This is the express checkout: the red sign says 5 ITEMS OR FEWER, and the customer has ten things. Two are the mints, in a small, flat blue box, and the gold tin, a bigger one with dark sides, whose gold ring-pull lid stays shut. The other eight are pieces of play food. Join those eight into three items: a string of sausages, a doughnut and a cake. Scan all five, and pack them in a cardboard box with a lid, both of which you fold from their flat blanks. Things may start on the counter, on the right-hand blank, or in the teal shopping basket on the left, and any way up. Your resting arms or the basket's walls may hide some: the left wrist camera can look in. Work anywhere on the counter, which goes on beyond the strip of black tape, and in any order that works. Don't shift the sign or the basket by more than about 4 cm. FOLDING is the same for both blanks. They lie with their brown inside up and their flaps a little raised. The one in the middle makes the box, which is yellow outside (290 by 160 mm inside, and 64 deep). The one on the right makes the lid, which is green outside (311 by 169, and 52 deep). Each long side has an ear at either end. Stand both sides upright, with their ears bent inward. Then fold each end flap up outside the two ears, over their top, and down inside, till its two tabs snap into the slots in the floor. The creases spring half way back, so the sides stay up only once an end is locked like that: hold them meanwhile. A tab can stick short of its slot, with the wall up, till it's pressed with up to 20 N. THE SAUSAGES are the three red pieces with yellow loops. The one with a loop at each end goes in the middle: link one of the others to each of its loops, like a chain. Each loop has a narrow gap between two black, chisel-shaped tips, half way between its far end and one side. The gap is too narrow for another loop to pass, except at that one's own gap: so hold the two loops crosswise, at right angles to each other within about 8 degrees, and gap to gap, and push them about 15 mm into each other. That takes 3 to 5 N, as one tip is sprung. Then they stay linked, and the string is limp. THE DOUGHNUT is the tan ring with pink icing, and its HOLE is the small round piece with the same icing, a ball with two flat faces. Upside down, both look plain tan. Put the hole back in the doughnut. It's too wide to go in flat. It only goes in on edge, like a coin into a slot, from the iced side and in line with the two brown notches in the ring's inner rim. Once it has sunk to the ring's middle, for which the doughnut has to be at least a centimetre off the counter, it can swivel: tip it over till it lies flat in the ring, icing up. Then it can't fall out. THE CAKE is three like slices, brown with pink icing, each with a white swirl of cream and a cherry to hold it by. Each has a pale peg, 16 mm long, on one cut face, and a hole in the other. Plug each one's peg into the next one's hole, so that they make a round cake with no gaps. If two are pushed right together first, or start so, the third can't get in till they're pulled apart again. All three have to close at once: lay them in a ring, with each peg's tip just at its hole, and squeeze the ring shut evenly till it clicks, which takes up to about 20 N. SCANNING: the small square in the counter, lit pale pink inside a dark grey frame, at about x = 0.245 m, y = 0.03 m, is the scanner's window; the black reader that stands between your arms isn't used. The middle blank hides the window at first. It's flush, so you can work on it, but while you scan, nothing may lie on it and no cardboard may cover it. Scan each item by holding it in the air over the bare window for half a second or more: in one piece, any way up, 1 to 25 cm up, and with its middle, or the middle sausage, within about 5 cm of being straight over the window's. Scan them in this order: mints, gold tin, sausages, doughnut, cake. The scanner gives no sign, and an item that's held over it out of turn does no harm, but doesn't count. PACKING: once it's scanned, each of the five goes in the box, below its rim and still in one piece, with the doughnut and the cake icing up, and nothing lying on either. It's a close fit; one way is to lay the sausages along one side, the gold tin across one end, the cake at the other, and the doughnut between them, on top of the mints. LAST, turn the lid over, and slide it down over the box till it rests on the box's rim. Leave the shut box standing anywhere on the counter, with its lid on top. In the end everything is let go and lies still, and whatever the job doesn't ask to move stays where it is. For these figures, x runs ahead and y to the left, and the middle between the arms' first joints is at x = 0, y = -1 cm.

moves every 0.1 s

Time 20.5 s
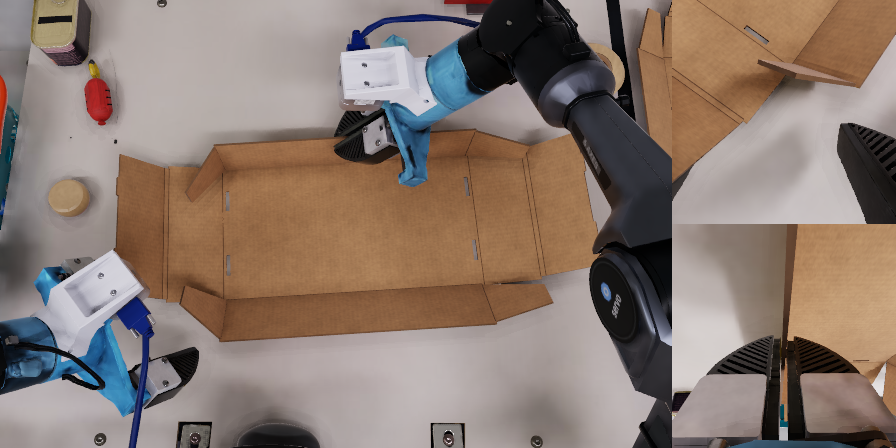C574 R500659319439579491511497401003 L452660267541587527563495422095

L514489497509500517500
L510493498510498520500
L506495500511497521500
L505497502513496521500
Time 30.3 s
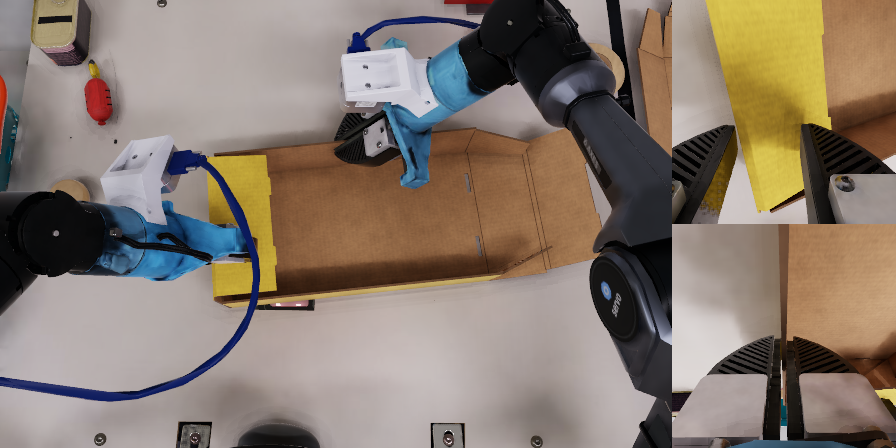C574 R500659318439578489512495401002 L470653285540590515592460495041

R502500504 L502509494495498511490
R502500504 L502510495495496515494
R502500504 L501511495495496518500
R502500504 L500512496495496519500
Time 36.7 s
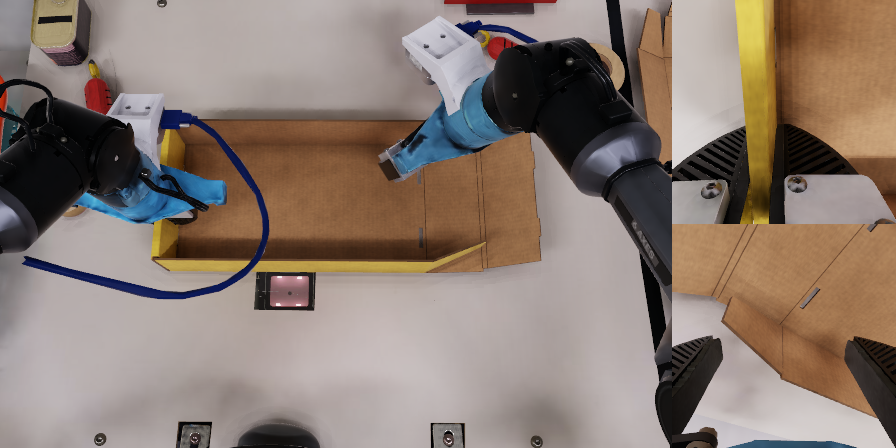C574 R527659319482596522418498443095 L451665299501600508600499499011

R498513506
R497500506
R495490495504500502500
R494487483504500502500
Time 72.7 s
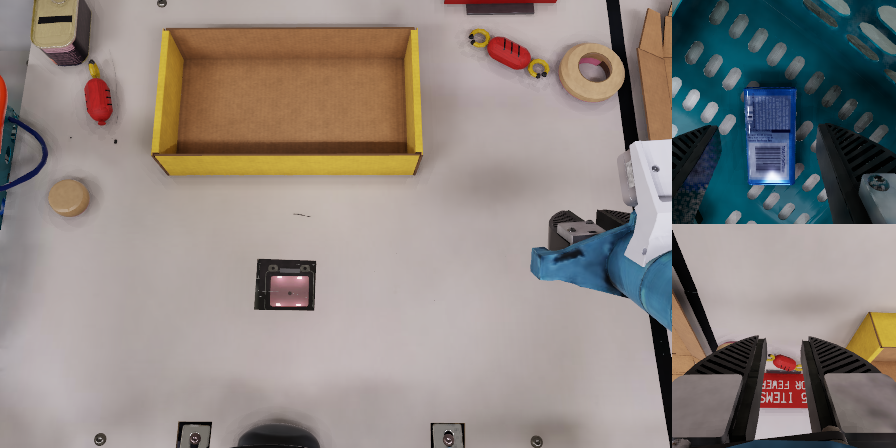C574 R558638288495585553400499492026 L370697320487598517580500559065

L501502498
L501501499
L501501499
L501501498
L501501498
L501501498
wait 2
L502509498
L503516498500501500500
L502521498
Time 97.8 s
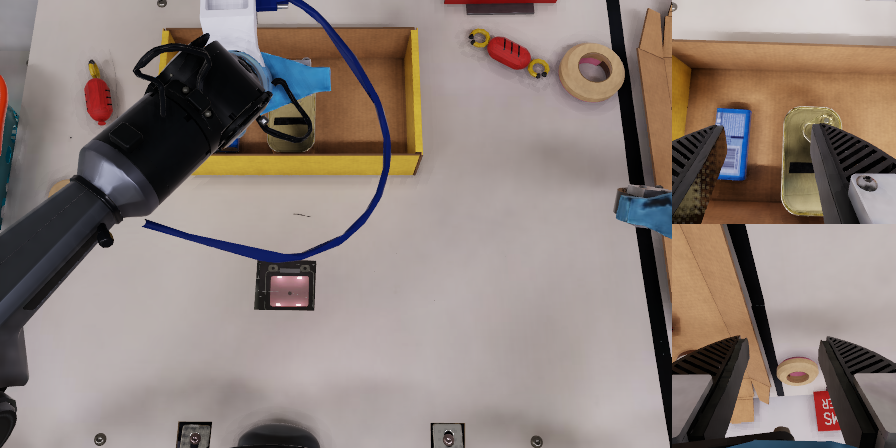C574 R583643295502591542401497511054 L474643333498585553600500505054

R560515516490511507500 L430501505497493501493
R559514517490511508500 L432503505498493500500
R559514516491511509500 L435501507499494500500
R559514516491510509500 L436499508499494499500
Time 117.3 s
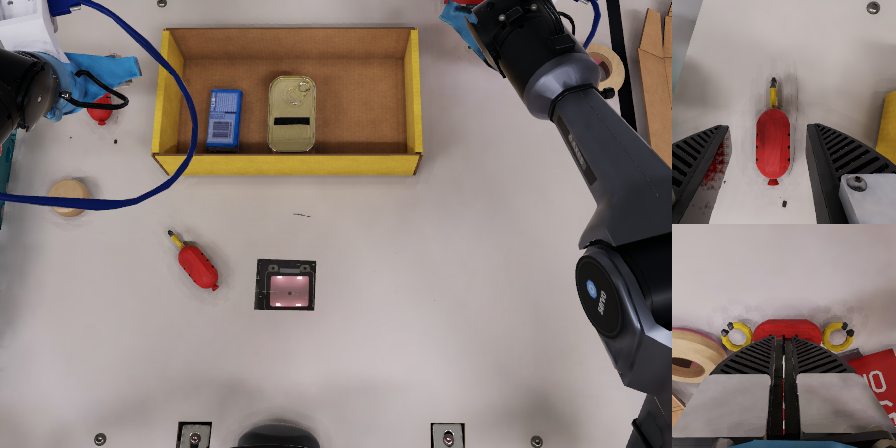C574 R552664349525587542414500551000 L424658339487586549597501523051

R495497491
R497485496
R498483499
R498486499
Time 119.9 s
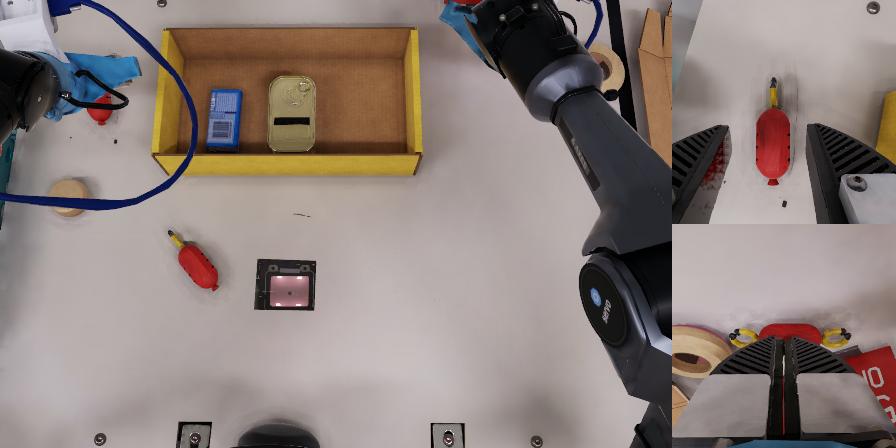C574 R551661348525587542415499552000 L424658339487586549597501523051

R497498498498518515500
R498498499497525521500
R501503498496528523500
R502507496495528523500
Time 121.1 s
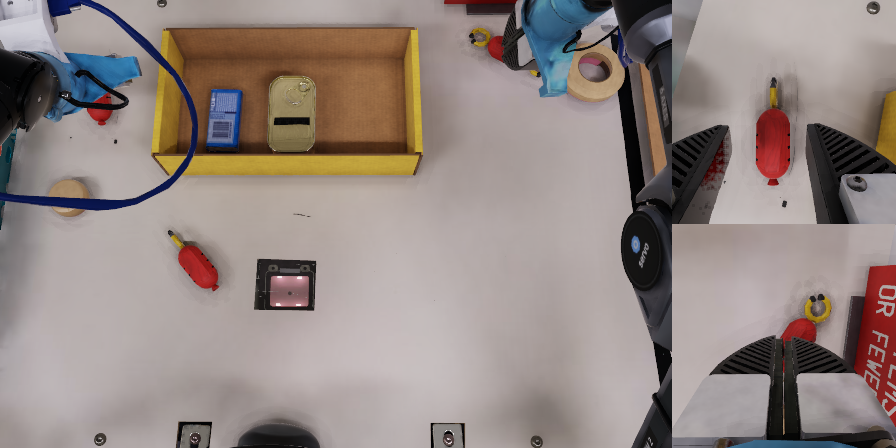C574 R549658349487596526499474597006 L424658339487586549597501523051

R497505498492526525540
R497504499492526525539
R497505498491526526519
R497506498491526526506
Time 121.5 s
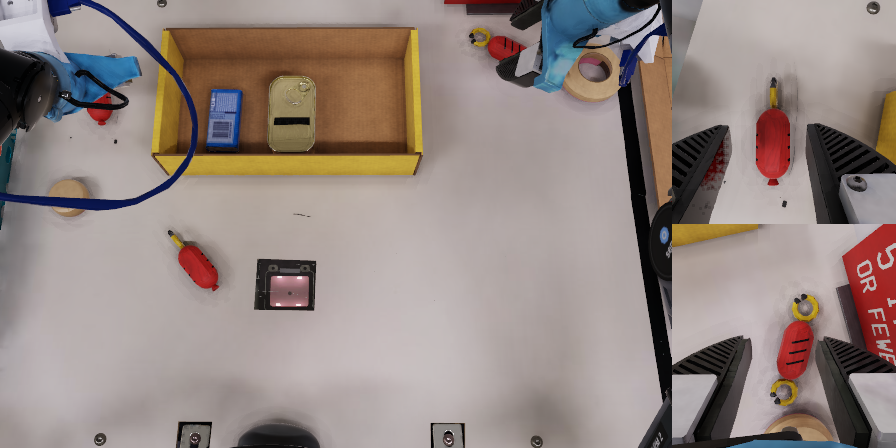C574 R549657350471592527528481594049 L424658339487586549597501523051

R497507497490525527500
R497507497493517519500
R498505499496510510500
R498505500498505504500
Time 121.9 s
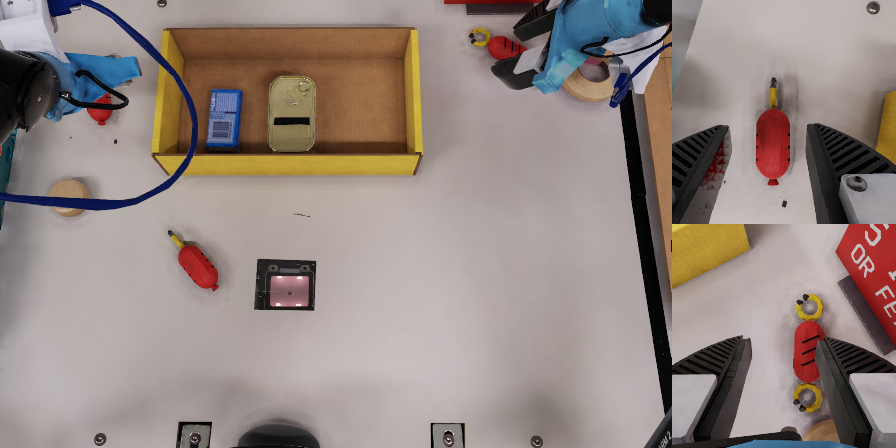C574 R548657349458587526549497587050 L424658339487586549597501523051

R498504501499503502500
R498504501499502502500
R499504501
R499504500
R499504500
R499504500
R499505500
R499505500
R499504500
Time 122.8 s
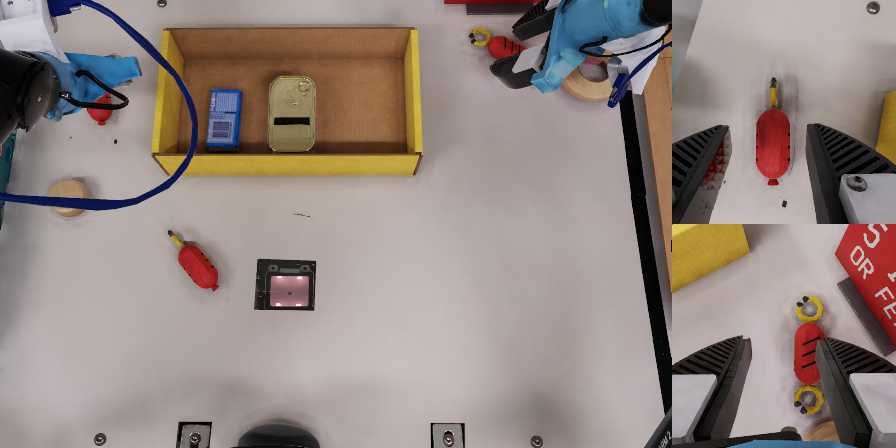C574 R548657349457586527549498587050 L424658339487586549597501523051

R500505500
R500505500
R501495502503497496491
R502486503507491491490
R503487504509483483494
R504488505510477477500
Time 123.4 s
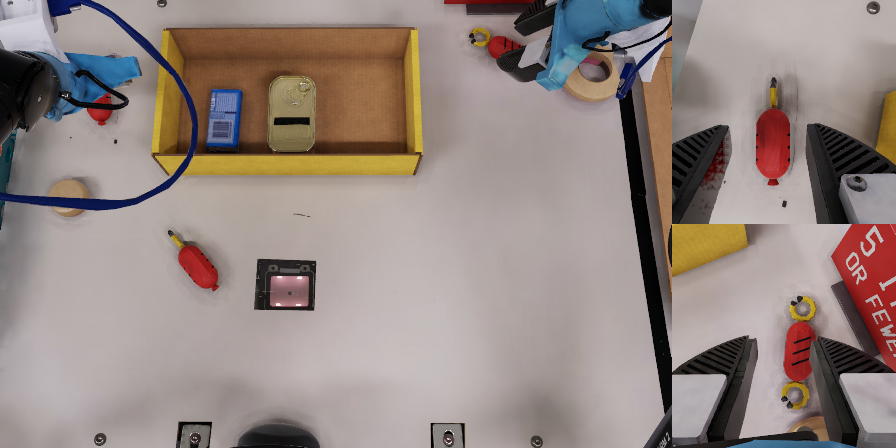C574 R549655351463589528539487591040 L424658339487586549597501523051

R504492505509474474500
R504497502507472473500
R506501502506472473500
R507505502505472473500
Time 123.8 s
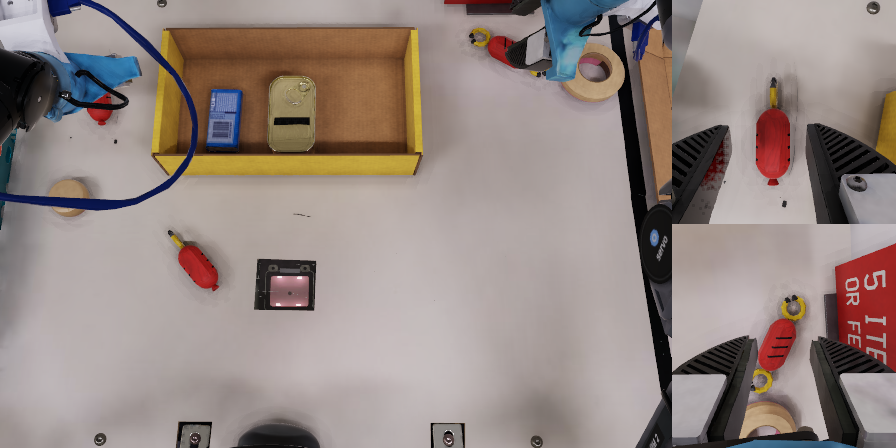C574 R549653352480594529504471596040 L424658339487586549597501523051

R507506503504472472500
R507505503504471472500
R508503504503471472500
R508502506504471472500
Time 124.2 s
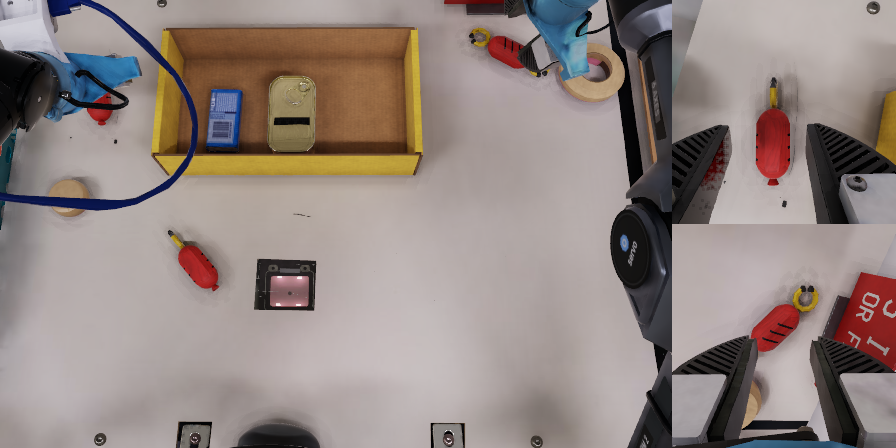C574 R551654352498596529465472589040 L424658339487586549597501523051

R508502507504471472500
R507502509504471473500
R507500508504471472500
R506498508504471472500
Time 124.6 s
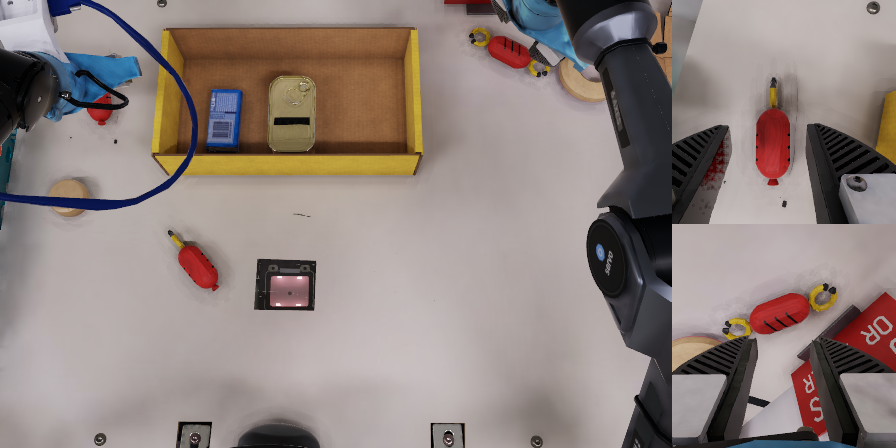C574 R554656353515593534432485571040 L424658339487586549597501523051

R506503508504475475500
R505509509503478479500
R503507507503486486500
R503502505502493493500
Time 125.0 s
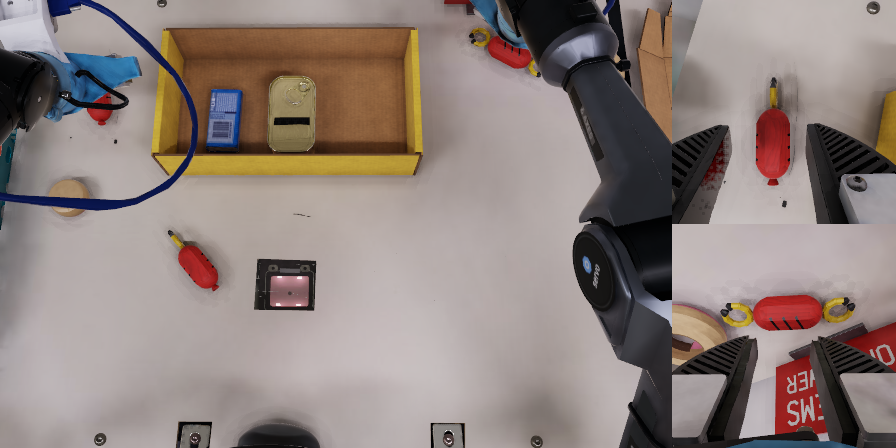C574 R555660354524589539416498555040 L424658339487586549597501523051

R502498504502497497500
R501497503502498498500
R501497503502498498500
R501497503502498498500
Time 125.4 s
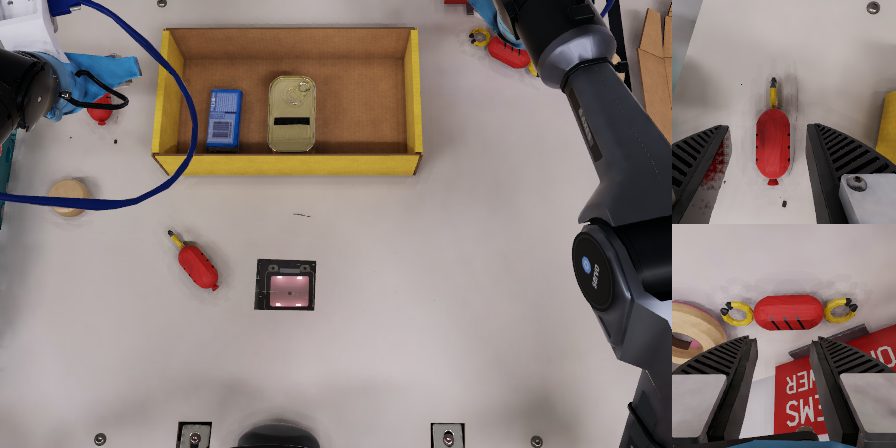C574 R555660354525588540416499554040 L424658339487586549597501523051

R501496503
R501496502
R500496502
R500496502
R500496503
R500496503
R500496502
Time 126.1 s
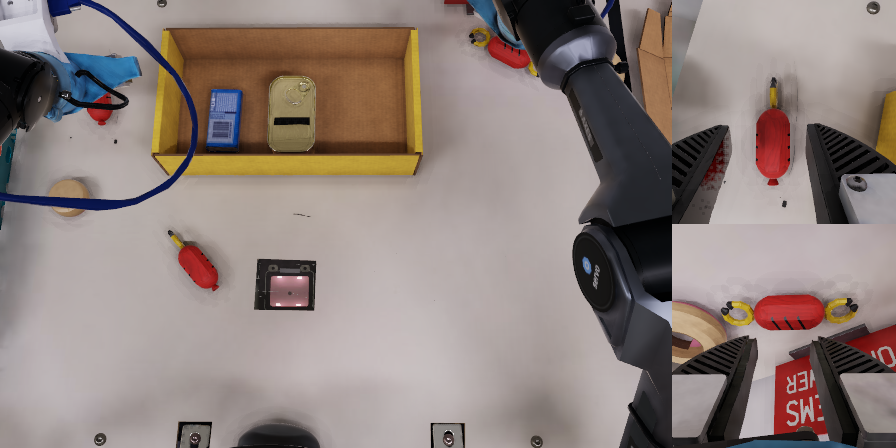C574 R555660354525588540416499554040 L424658339487586549597501523051

R500496503501499499460
R500496503501499499460
R500496503501498499475
R501497502501499499495
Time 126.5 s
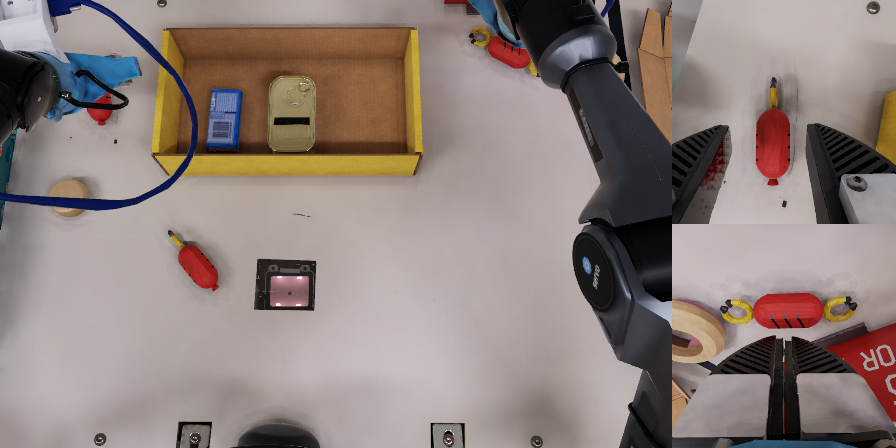C574 R555660355525588541415499553000 L424658339487586549597501523051

R501498502
R500497502
R501497502
R500501502
R500505503
R500511502
R499517501
R500515500
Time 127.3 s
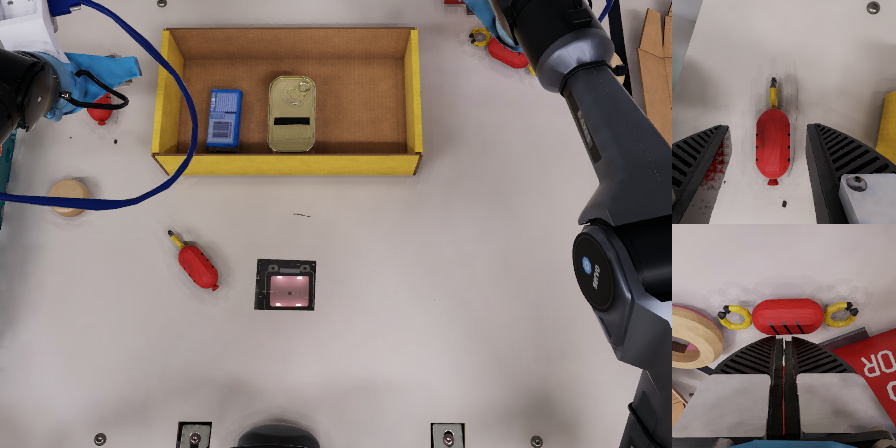C574 R555662355524588541415499553000 L424658339487586549597501523051

R500511501
R498507498
R495507494
R494508490
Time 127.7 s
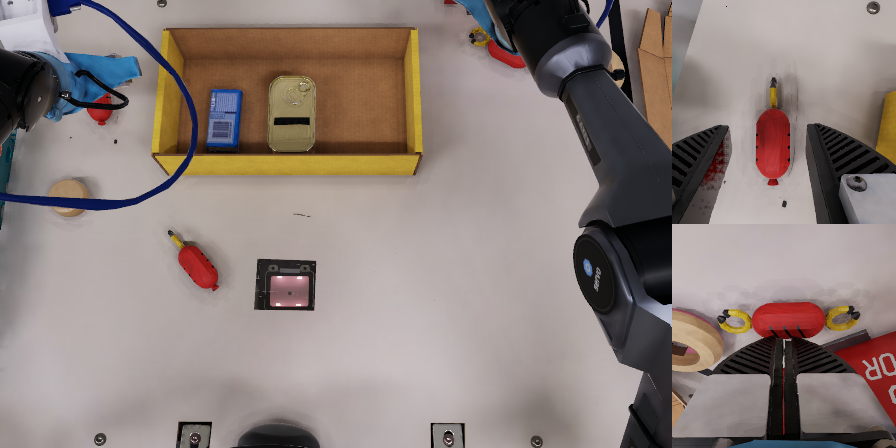C574 R555662354525587542415498553000 L424658339487586549597501523051

R493508488
R493508488
R493509488
R495501492
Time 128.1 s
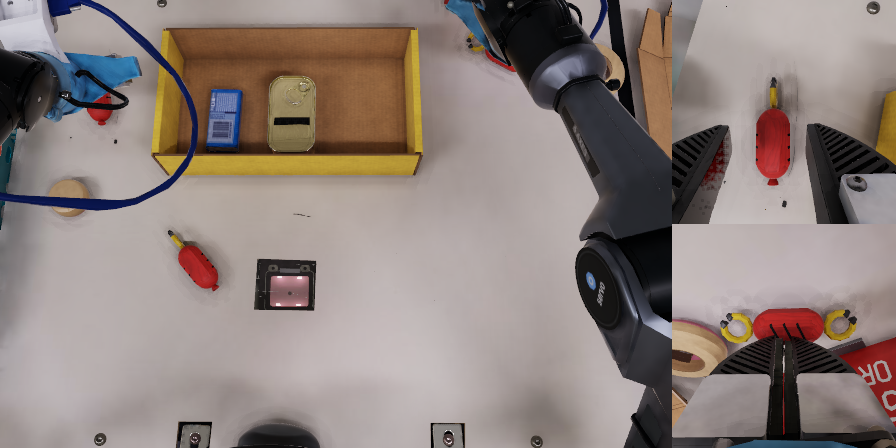C574 R553662351525587542415498553000 L424658339487586549597501523051

R498492496
R502491502
R505491506
R505495507
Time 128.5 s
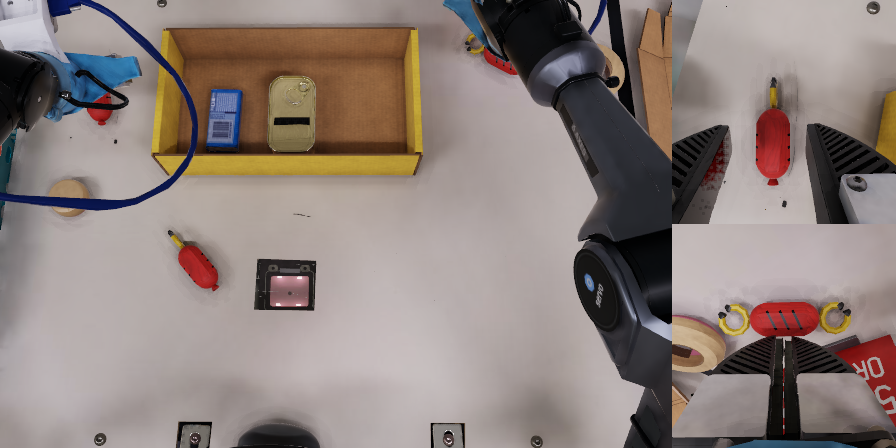C574 R552660352525587542415498553000 L424658339487586549597501523051

R506501506
R505511502
R502517499
R501515499
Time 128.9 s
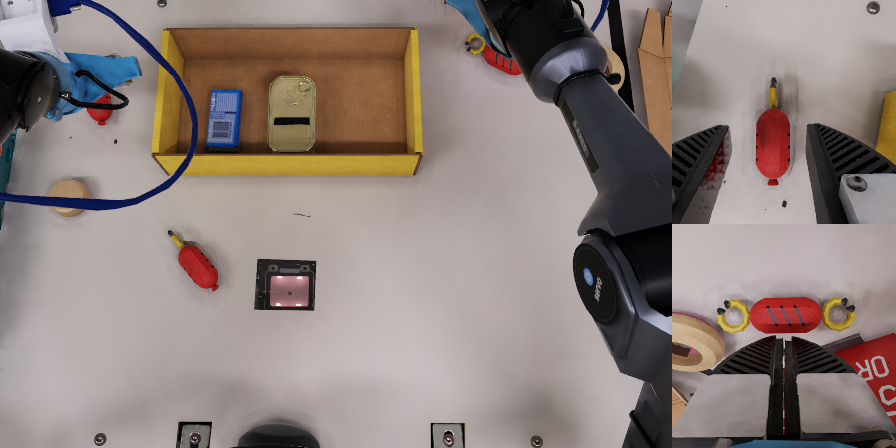C574 R553661352525587542415499553000 L424658339487586549597501523051

R501512500
R499507497
R497507494
R495507490
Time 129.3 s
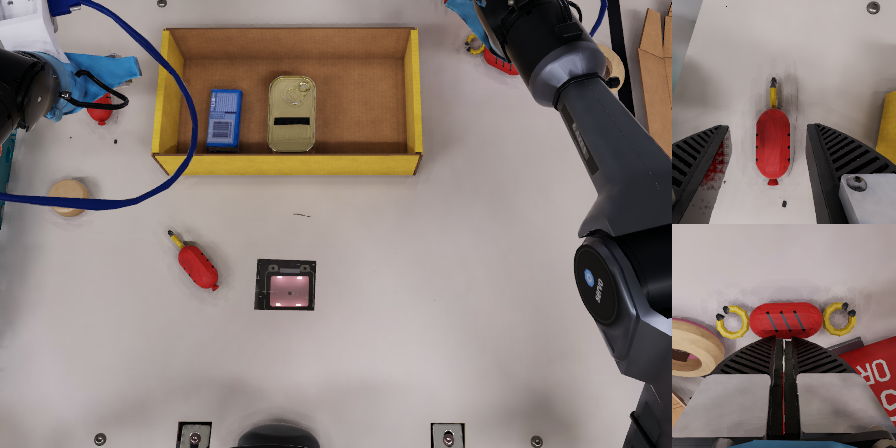C574 R553662352524587543415498553000 L424658339487586549597501523051

R495508488
R494508487
R495509487
R497501491
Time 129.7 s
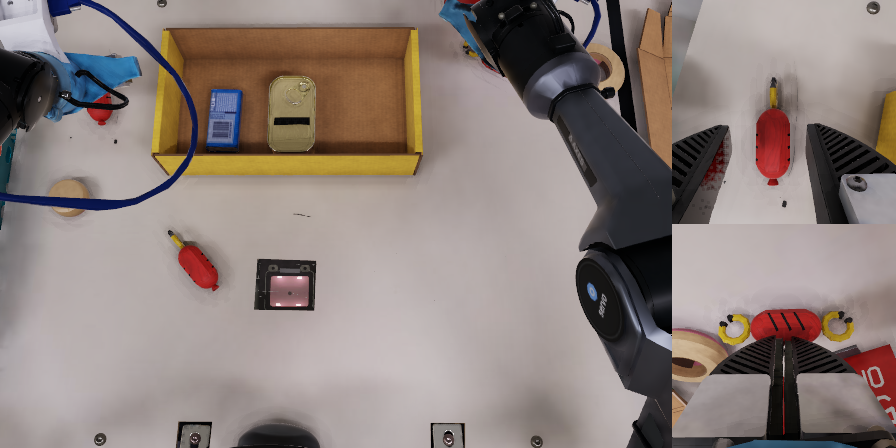C574 R551662349525587542415498553000 L424658339487586549597501523051

R500492495
R501491498
R502492499
R501493500
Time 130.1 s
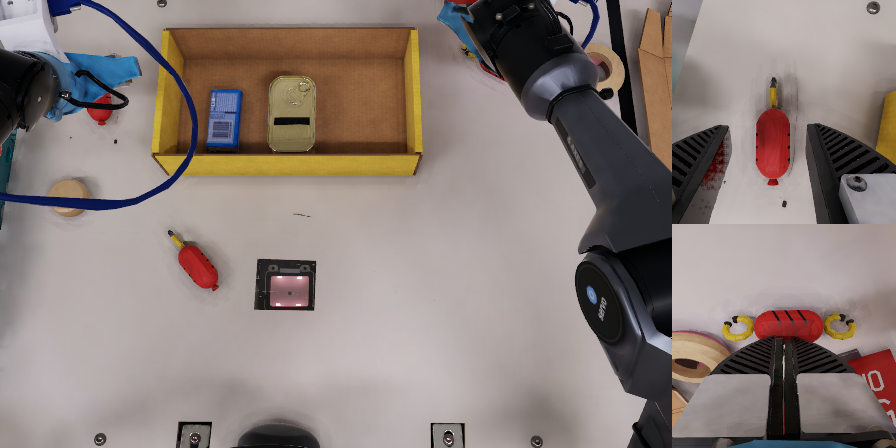C574 R551662348525588541415500553000 L424658339487586549597501523051

R500494501
R500495501
R500495501
R500495500
R501495500
R500495500
R500495500
R501496500
R500495500
R500495500
R500496500
R500496500500509508500
R500496500499519516500
R501496500498527522500
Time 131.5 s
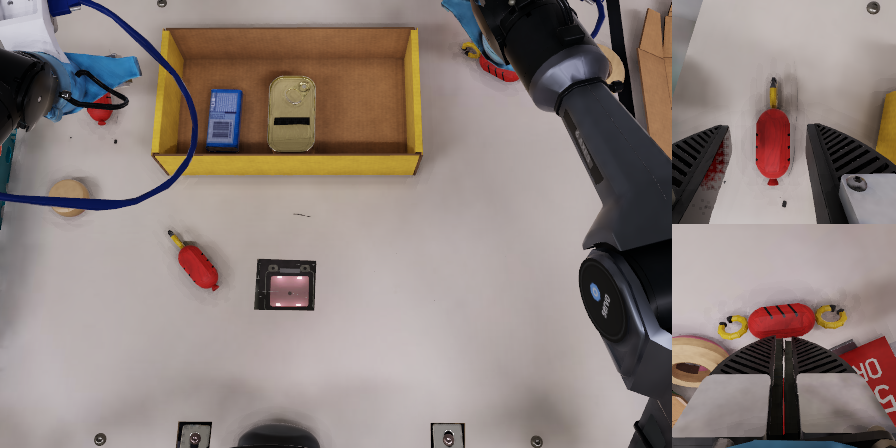C574 R550660348522589540419493558000 L424658339487586549597501523051

R502500499496531525500
R502504497494531525500
R501505496494531525500
R499505497494531525500
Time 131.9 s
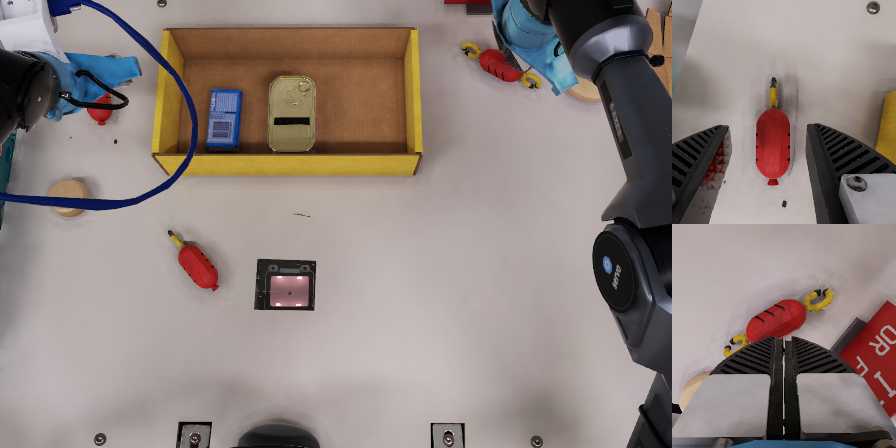C574 R549659349507595530453476585000 L424658339487586549597501523051

R499504497494531525500
R499504498494531526500
R499503498493530526500
R498503498493530527540
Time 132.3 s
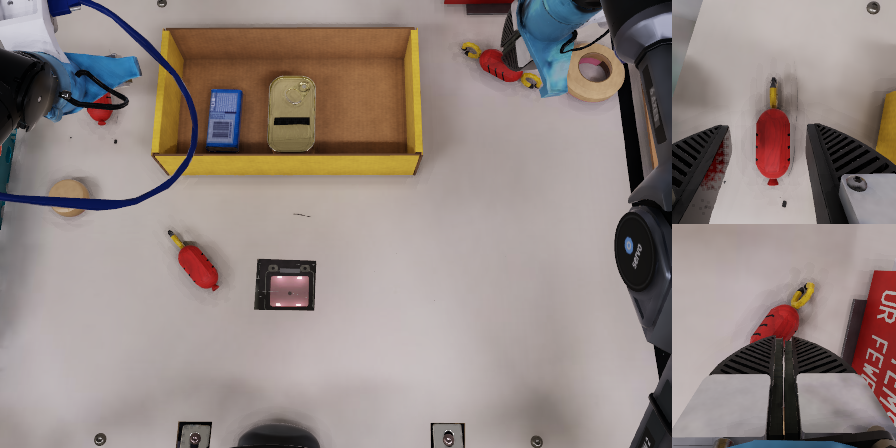C574 R549659349490596525493474596005 L424658339487586549597501523051

R498503498492529527540
R497503499492529527539
R497503499492529527519
R497503499491528528506
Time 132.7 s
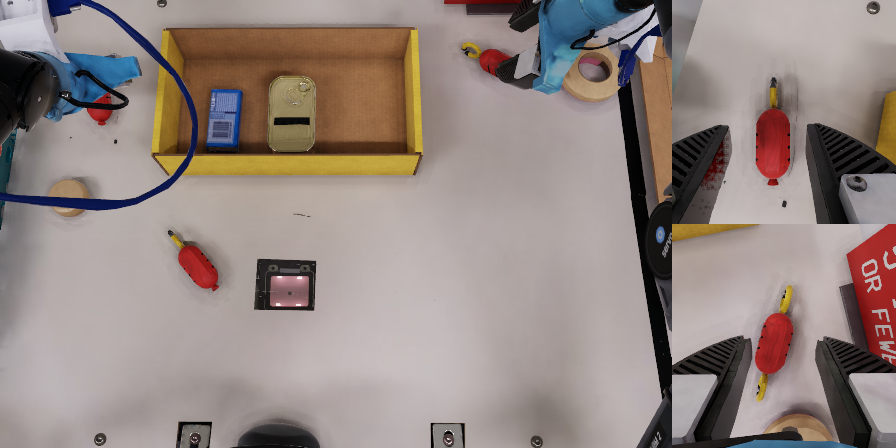C574 R548658350470592526530484594049 L424658339487586549597501523051

R497504497490527529500
R497503499494519520500
R498504500497511511500
R498503501499504504500
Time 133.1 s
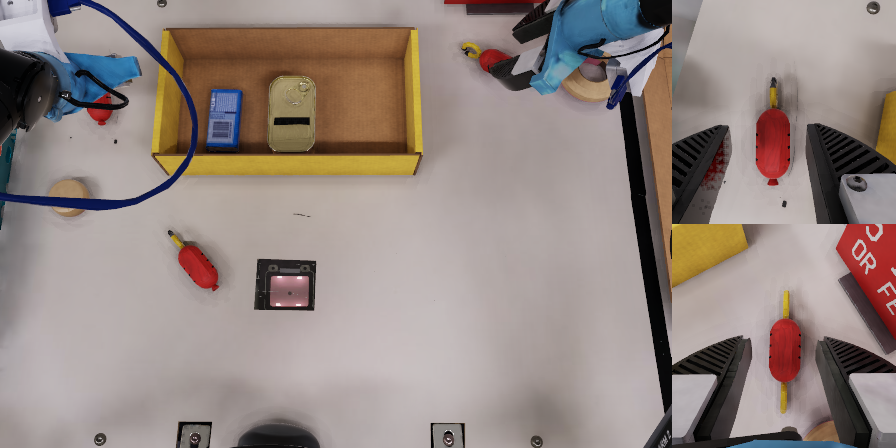C574 R548658349458587526550498587049 L424658339487586549597501523051

R499500501
hold
hold
R501512501500503501500 L501512499
R502523501500504501500 L501524499
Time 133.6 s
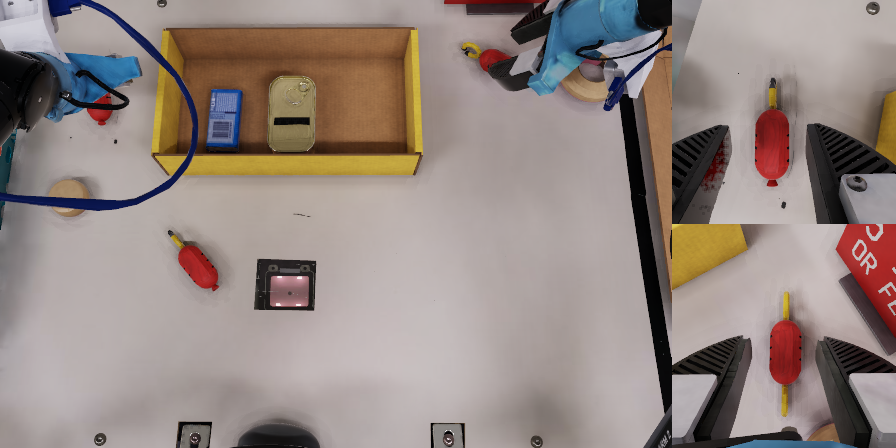C574 R548660349457586527551498586049 L424659340488586550597500524051

R502529501500503501500 L501530498
R502528502 L500531498
R501520502 L500520498
R501512500 L501509500
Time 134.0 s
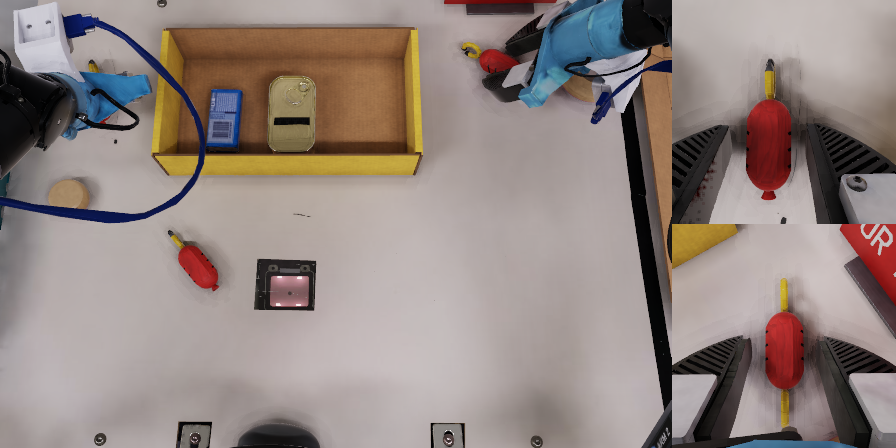C574 R548666350458586528553498585049 L424667339487586549597500524051

R501507500 L501503500
R501505500 L501502499
R501505500499501500460 L500502499500501500460
R501505500499501500460 L501502499500501500460
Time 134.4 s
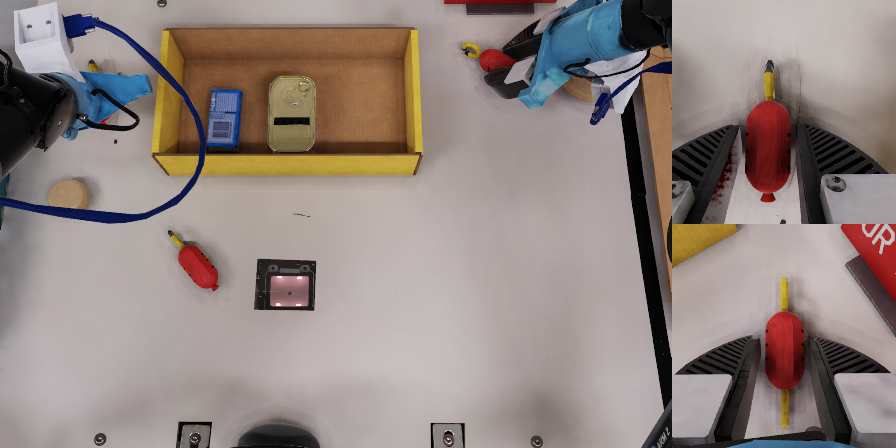C574 R548667350457586528553498585031 L424667339488586549597500524032

R501505500499501500465 L500502499499501500464
R501505500500500500474 L501502498499501500473
R501504500500500500474 L500502498499501500473
R501505500499500500473 L500502498500500500473
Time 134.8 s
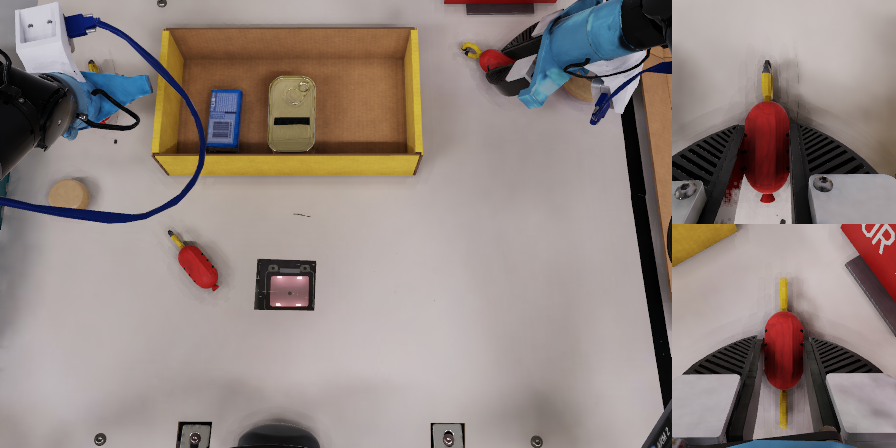C574 R548667350457586528553498585028 L424667339488586549597500523028

R501481499502501500490 L500479498
R501457499504502500490 L501456497
R494447491507495499490 L505446492500507504490
R488445482509488498490 L511445490502514507490
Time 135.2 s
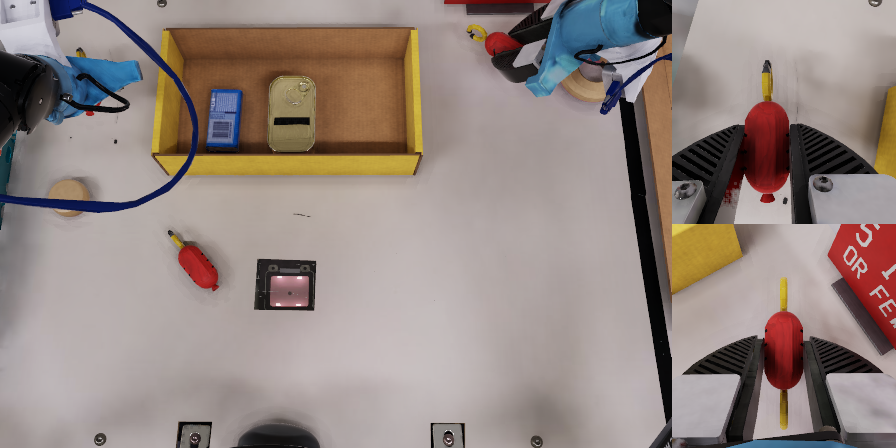C574 R548658350457585532553495585028 L424659339488587548597501523028

R479463471510477497490 L516460485502524512490
R470481461510468496490 L520473482502530516490
R464493456511464496490 L521482478502533518490
R461495454512462497490 L522485477503534519490
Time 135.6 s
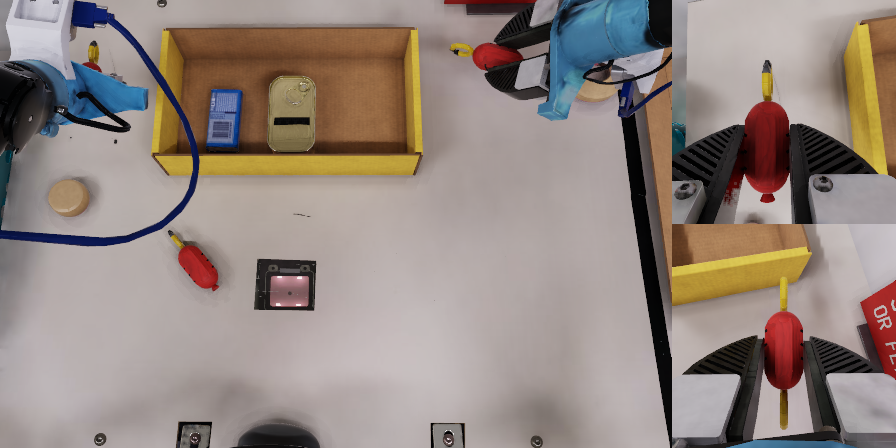C574 R540647338451582529522480595028 L430648332491584553598517489028

R461493455514462498490 L522484479504534520490
R462491456516462498490 L523482481506535520490
R462491455517462499490 L523482481506535520490
R462491455517463500490 L523482480506534520490
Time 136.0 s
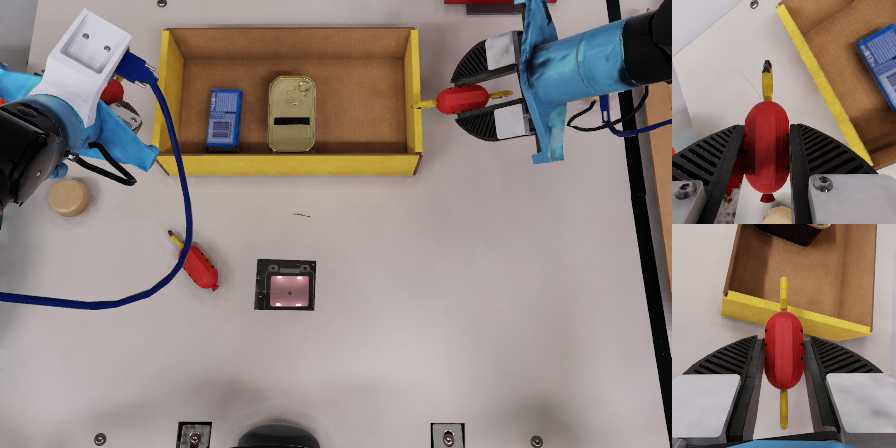C574 R529645324442579521482463591028 L437644325495581559581537455028

R462492454517463501490 L523482480507534520490
R461492454517463501490 L523483480507534520490
R462491453518463502490 L523483480507534521490
R462491453519464503490 L523483479507534521490
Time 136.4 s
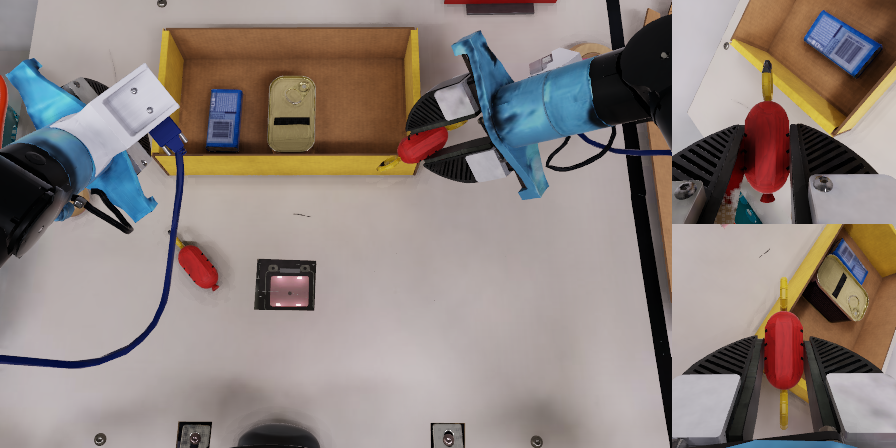C574 R517643309435575511449447568028 L443640318502577564549555432028

R462491452520464504490 L523483479508533521490
R462491453520465504490 L523483479509533521490
R462491452520465505490 L523483479509533521490
R462490452520465506490 L523483478509532522490
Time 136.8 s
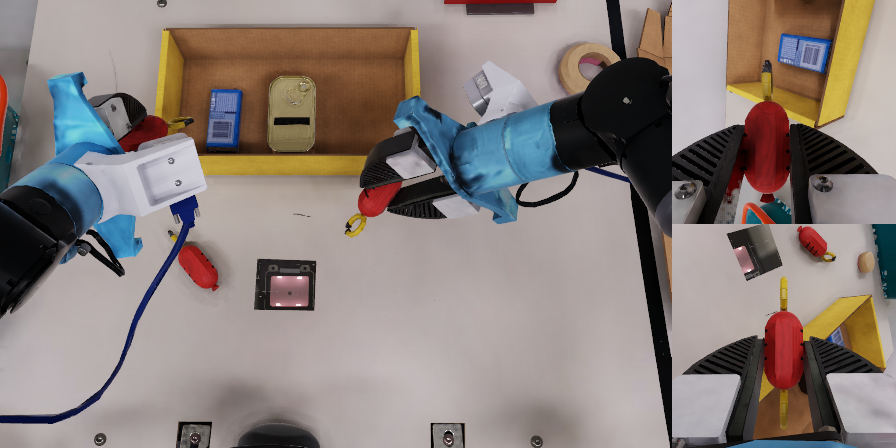C574 R506640294430571501433433530028 L450635311509573567509567426028

R462490452521466507490 L523484478510532522490
R462490451521466508490 L522485477510532522490
R463490451522467509490 L520486477510531523490
R463490452522467509490 L520486477510531523490
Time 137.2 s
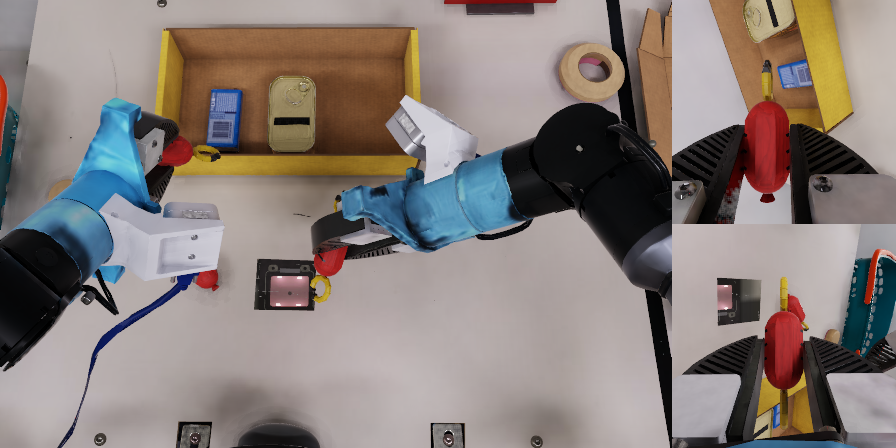C574 R494638279426566489435425488028 L457630304517569570467571438028

R465496456521470510490 L517495479510526520490
R468501460521472510490 L514505481509522518490
R478521474514482507490 L508507488505514511490
R488537487508491504490 L504502494503508506490
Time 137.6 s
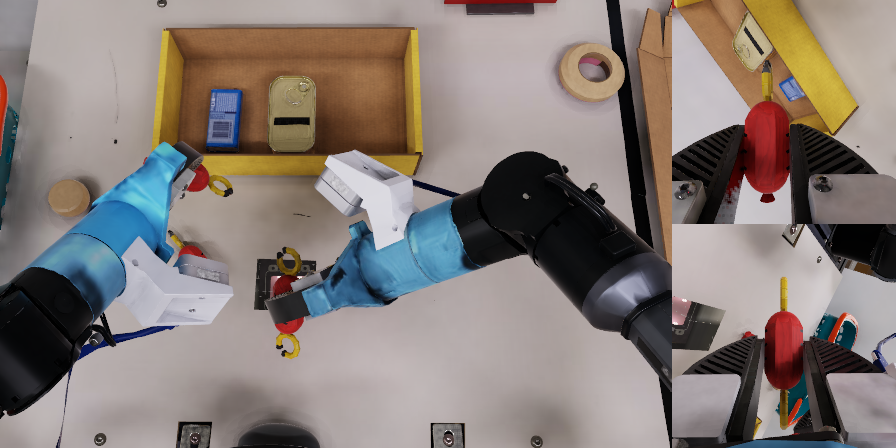C574 R485640267424561480451425456028 L460631300520568571442567453028

R491530502504497502490 L507498493503506502490
R490518511503499501490 L511499489502506500490
R488505515503499501490 L514500486501507499490
R486499517503499502490 L514501486501507499490
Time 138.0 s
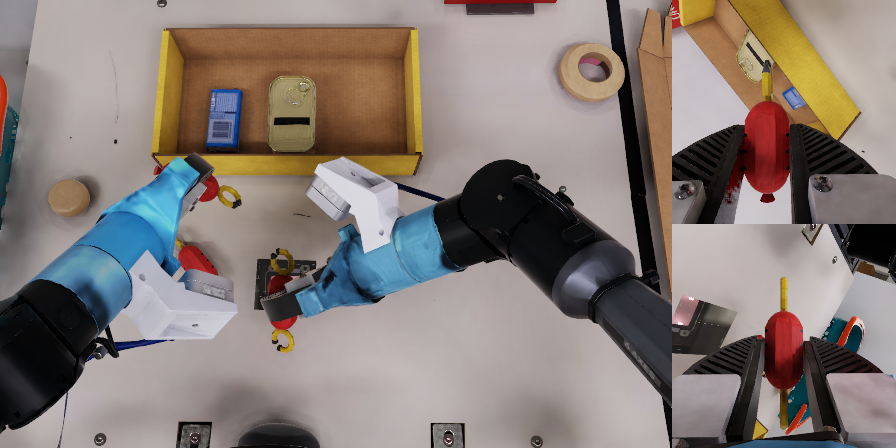C574 R483646270424562480452426454028 L463631297524567570439566457028

R489499512503499502490 L510500489501505499490
R493500506 L506499493501503499490
R496501502 L503498496
R497500501 L502498497
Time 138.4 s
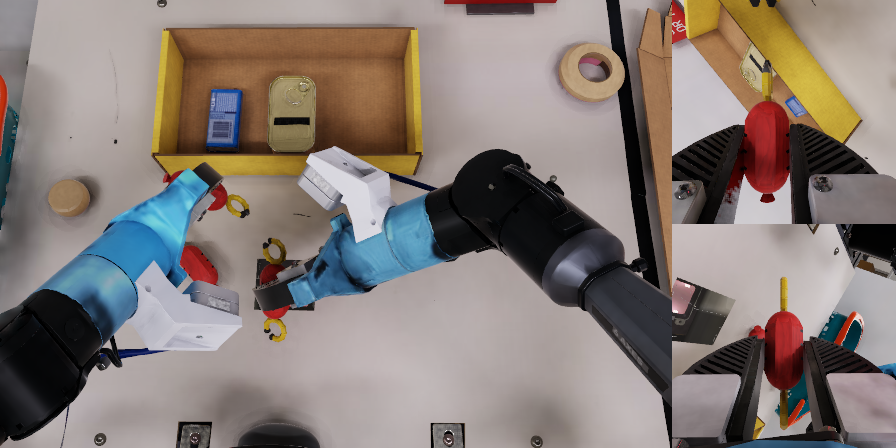C574 R482646272423561481453426452028 L465632295526567569438566459028

R497501501 L502498497
R498500502 L501498498
R498500502 L501498498
R498500501 L501498498
L501498498
L501498498
L501498498
L501498498
L501499498
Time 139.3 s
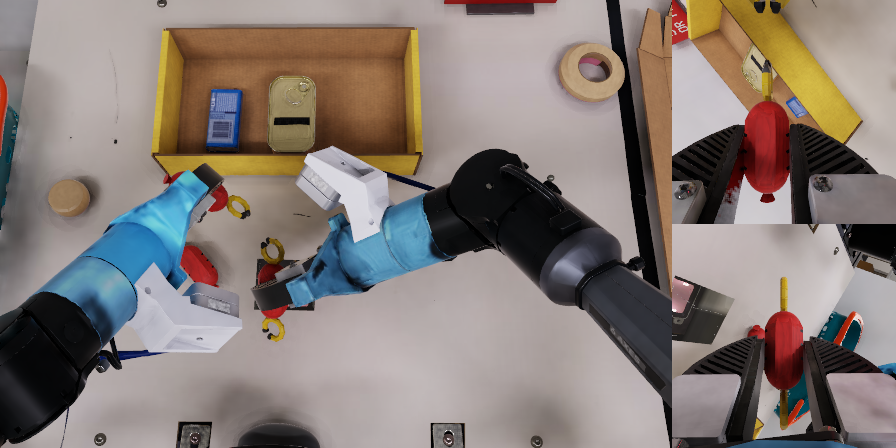C574 R481646272423561481453426452028 L465631295526567569438567459028

hold
hold
hold
hold
R498498503501501498490 L502500498498501501490
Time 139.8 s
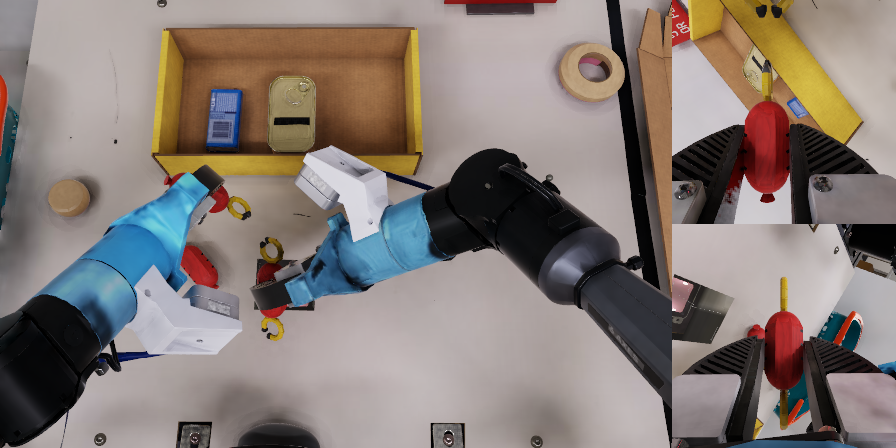C574 R481646272423561481453426452028 L465631295527567569438567460028

R497496506503501497490 L503500496497501501490
R497496506503501497490 L503500496497501501490
R500499505 L503500497
R501500502 L501500498
